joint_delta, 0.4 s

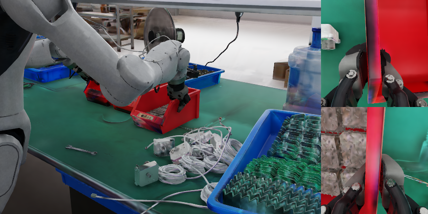R joints -49 -53 58 -79 -38 14 65, 544 -272 74, 44 17 -88, 9 -99 -14, 6. L joints 66 -78 -81 -83 67 6 -52, 569 241 77, 69 -13 -72, -4 -99 14, 8. Camera -477 -1029 525, 72 61 -33, 64 -77 0

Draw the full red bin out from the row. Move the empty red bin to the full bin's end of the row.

R450534520420514524501494 L500500500500500500500492
